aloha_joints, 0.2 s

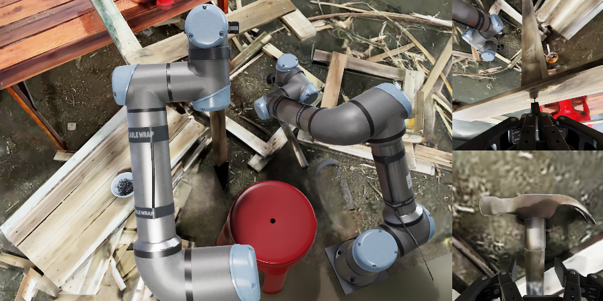R joints -80 -134 -90 -53 92 14, 652 -316 33, -13 1 -99, -8 -100 0, 62. L joints -106 -99 -49 -82 87 -177, 582 -15 761, 60 -22 -77, 35 94 0, 2. Camera -109 200 1606, 40 -14 -91, -34 -94 0
[-1.849, -1.729, -0.857, -1.432, 1.515, -3.083, 0.02, -1.399, -2.335, -1.579, -0.930, 1.608, 0.248, 0.70]

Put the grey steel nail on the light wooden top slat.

[-1.849, -1.729, -0.858, -1.432, 1.515, -3.083, 0.00, -1.398, -2.334, -1.582, -0.929, 1.609, 0.249, 0.71]
